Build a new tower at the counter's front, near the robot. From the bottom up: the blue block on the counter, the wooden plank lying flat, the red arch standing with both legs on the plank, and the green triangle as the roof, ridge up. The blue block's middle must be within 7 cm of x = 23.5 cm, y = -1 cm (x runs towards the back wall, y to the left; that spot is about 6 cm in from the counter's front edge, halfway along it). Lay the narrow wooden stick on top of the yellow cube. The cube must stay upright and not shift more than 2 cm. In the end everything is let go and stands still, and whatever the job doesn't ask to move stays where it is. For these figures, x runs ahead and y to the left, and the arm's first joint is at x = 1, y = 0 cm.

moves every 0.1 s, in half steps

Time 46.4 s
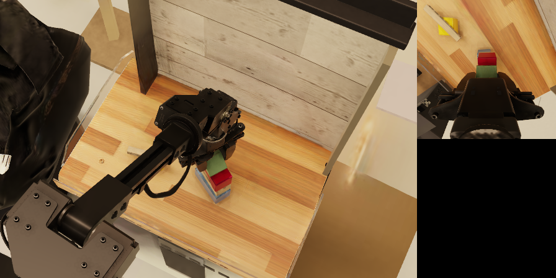C567 R502699329499600499413499451028

R511498488
R508496493
R505496497
R503496497
R505494497
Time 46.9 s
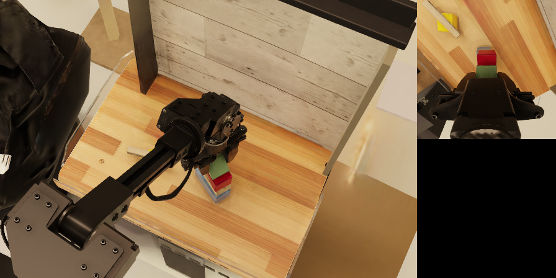C567 R502699329499600500413499450028

R505494497
R504496499
hold
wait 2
R500506498
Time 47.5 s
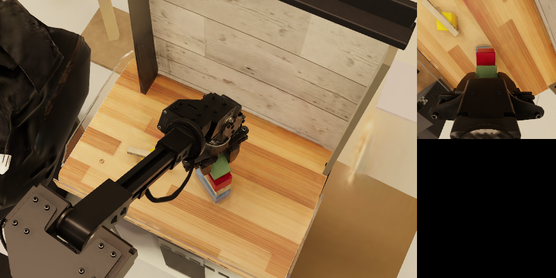C567 R503699328500600501413500450028

R500512498
R500516500
R498512500
R498512500
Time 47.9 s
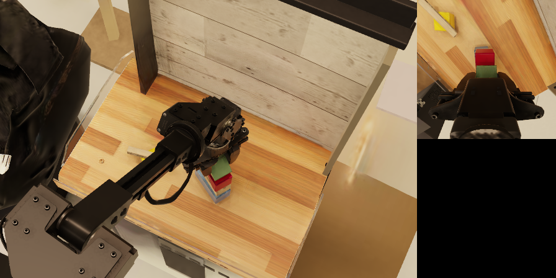C567 R503700328501600502413502450028

R498514498496500501490
R498512498496500501515
R498508500498500502515
R498506500498500502512
